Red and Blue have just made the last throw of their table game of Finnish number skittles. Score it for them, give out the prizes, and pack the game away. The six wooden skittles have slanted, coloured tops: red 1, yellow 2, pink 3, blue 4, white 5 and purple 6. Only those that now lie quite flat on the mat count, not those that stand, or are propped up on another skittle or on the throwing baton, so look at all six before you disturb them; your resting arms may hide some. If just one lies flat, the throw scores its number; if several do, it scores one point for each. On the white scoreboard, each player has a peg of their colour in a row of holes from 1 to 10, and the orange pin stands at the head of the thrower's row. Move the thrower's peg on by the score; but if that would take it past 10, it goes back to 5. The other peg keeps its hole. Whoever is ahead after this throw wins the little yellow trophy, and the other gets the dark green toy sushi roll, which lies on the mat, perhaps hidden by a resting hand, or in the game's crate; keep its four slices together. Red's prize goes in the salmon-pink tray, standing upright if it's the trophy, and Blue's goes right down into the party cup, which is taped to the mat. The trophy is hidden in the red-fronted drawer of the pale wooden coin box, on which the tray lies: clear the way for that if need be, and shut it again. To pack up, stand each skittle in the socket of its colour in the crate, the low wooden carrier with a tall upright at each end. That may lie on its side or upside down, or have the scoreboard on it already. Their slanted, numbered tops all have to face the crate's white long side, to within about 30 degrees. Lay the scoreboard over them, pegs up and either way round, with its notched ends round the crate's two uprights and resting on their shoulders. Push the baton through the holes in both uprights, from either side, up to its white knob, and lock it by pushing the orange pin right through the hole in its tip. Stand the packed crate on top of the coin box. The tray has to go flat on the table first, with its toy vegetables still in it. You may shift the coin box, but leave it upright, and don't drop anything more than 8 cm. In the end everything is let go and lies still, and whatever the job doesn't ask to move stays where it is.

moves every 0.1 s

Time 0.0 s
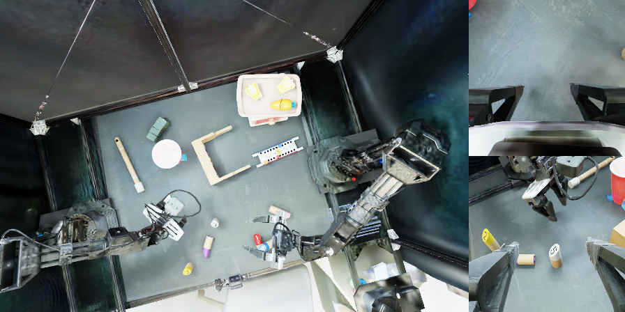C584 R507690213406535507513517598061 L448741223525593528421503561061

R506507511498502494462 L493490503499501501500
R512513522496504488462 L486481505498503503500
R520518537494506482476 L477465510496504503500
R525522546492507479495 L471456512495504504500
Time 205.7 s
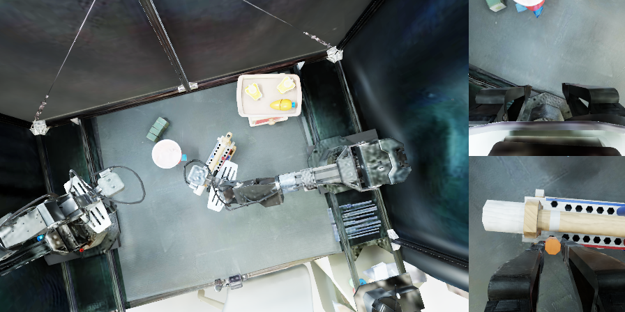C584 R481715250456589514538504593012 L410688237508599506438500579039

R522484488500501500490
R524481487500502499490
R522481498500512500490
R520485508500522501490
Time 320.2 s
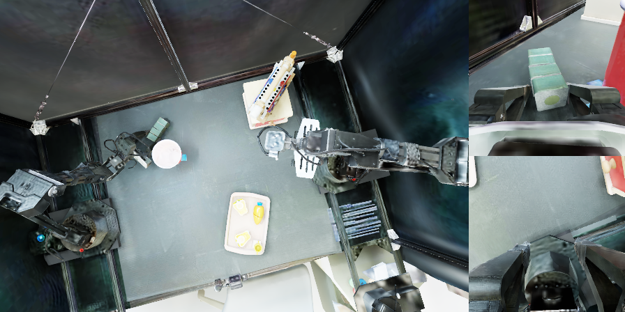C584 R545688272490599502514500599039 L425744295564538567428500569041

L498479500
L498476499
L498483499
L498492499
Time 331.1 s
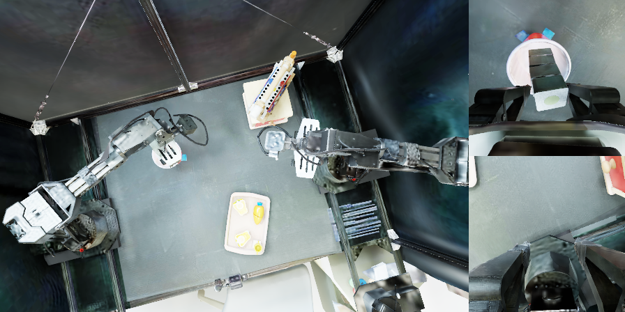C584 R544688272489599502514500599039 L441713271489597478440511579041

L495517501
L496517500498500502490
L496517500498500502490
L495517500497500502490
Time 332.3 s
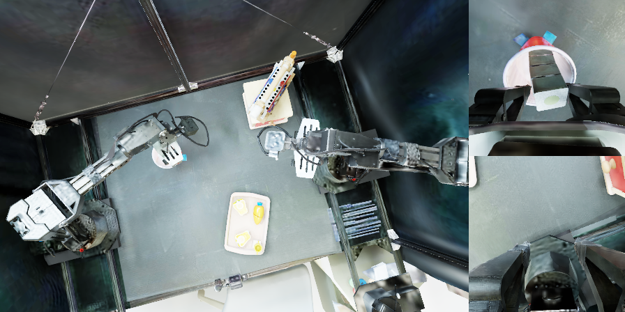C584 R544688272489599502514500599039 L442720272489597477440512579041

L495515500
L494516500
L494516500498499502490
L495517499498499502490
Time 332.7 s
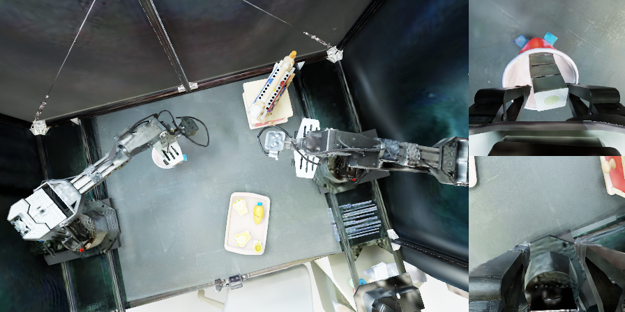C584 R544688272489599502514500599039 L442721272489597478440512579041

L495517499498500502490
L495516499498500502490
L495516499498500502490
L495516500498500502490
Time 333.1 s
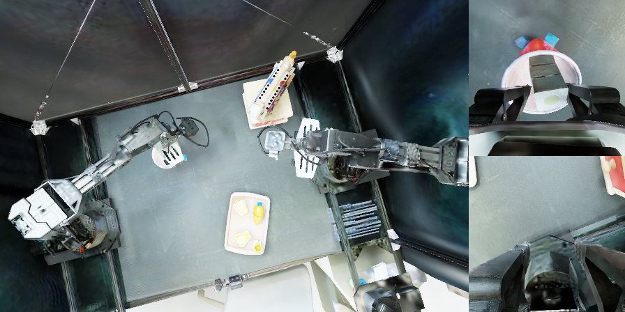C584 R544688272489599502514500599039 L441724272489597478440511579041

L496516499497500502490
L496514499497500502490
L496512498497500502490
L496510499
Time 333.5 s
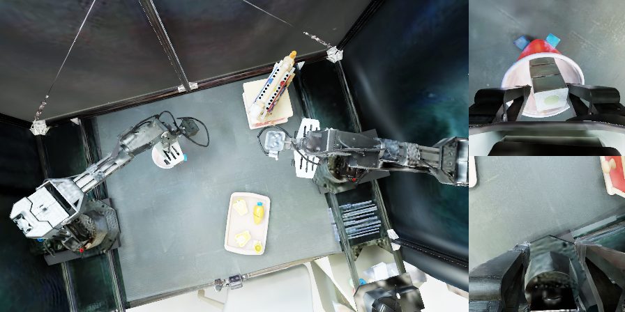C584 R544688272489599502514500599039 L441725272488597477440511579041

L496510499
L496510499
L496510499
L496507499
L497505499
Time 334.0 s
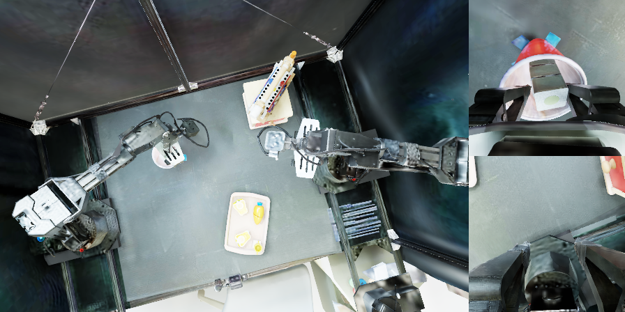C584 R544688272489599502514500599039 L441727271487596476440512579041

L498502500
hold
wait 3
L500500500500500500514
L500500500500500500506
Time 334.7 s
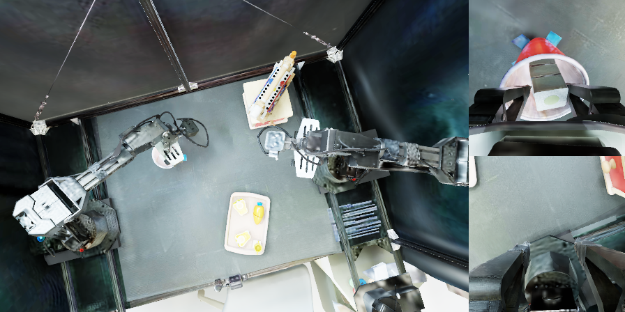C584 R544688272489599502514500599039 L440727271487596475440512579045

L500500500500500500505
hold
hold
hold
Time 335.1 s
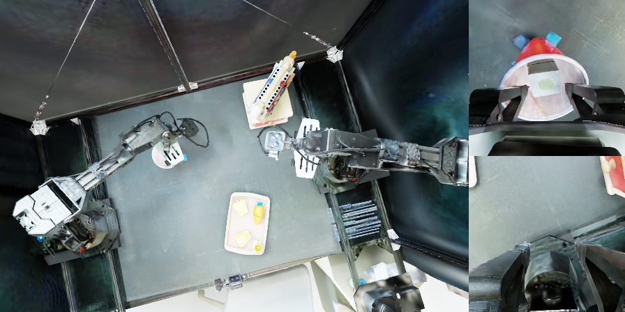C584 R544688272489599502514500599039 L440727271487596475440512579047

hold
L500490500501500499500
L500480500502500498500
L501470501504500496500
L502462502506500494500
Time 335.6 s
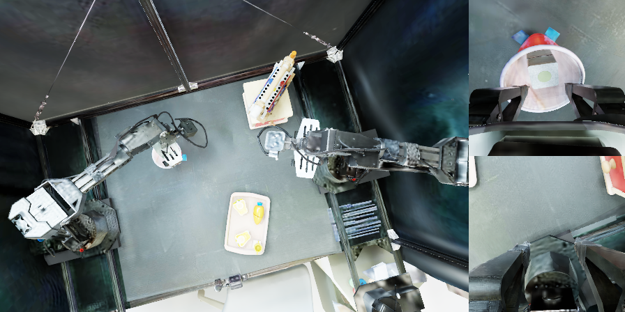C584 R544688272489599502514500599039 L440723271488596476440512579047

L503460503507499493500
L503460503506499493500
L501459500507499494500
L499458497507499494500
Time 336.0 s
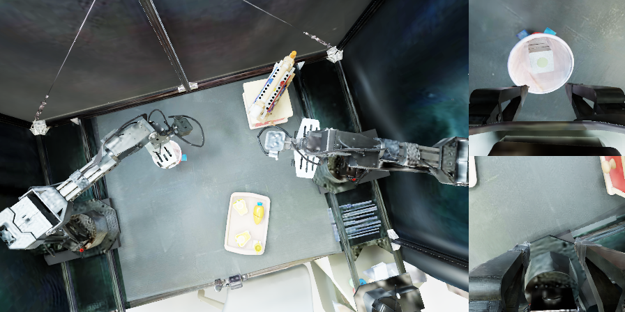C584 R544688272489599502514500599039 L439712271493598481440511579047

L488459484509499494500
L476461472510499494500
L465465458510499494500
L460470450510500494500
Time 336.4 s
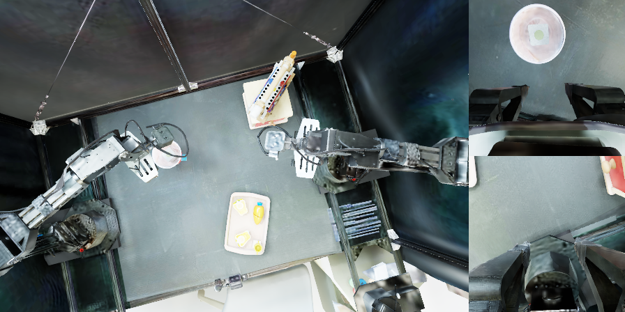C584 R544688272489599502514500599039 L430699261500600492439507579047

L457474447510500494500
L457478448509499495500
L462483454508500496500
L467487461506500497500
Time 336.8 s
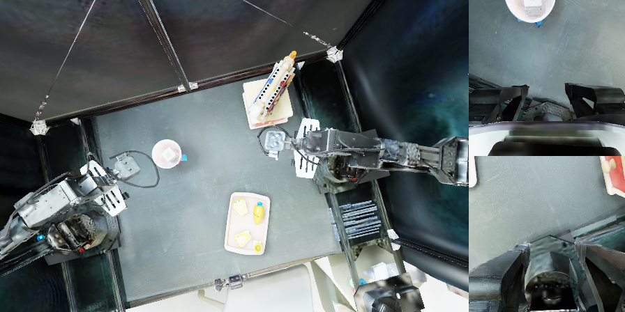C584 R544688272489599502514500599039 L415691243506600502439502579047

L477491472504500498500
L484494480503500499500
L492498489
L498501495
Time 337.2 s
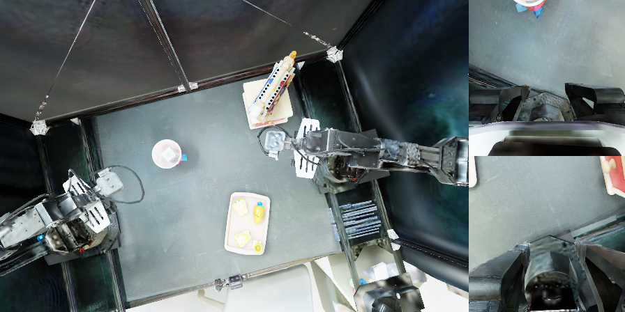C584 R544688272489599502514500599039 L410688237509599506438500579047

L501503499
L502502500
L502502500
L502502500
L502502500
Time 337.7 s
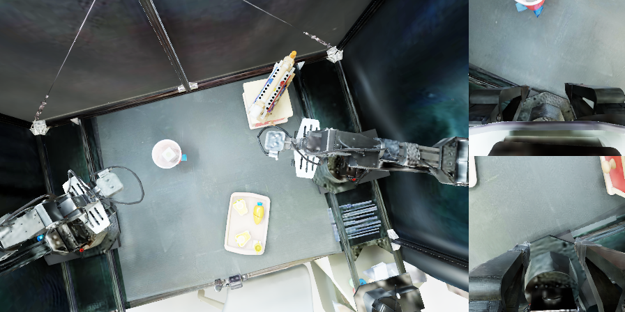C584 R544688272489599502514500599039 L410688237508599506438500579047

L502502500
hold
hold
hold
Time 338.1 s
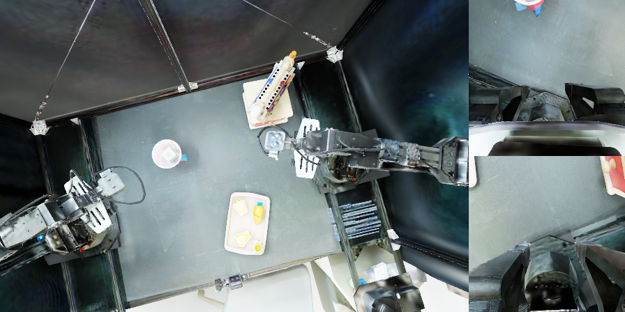C584 R544688272489599502514500599039 L410688236508600506439500579047

hold
hold
hold
hold
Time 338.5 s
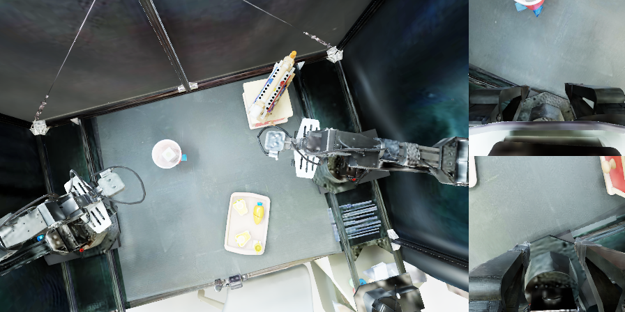C584 R544688272489599502514500599039 L410688237508600506439500579047

hold
hold
hold
hold
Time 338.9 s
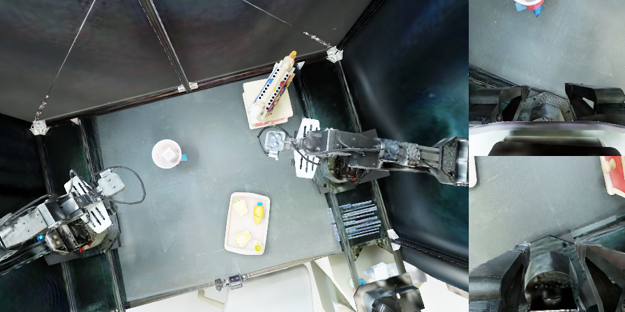C584 R544688272489599502514500599039 L410688236508600506439500579047

hold
hold
hold
hold
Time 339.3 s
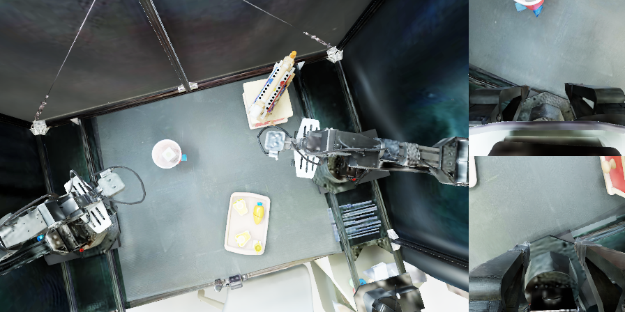C584 R544688272489599502514500599039 L410688236508600506439500579047

done
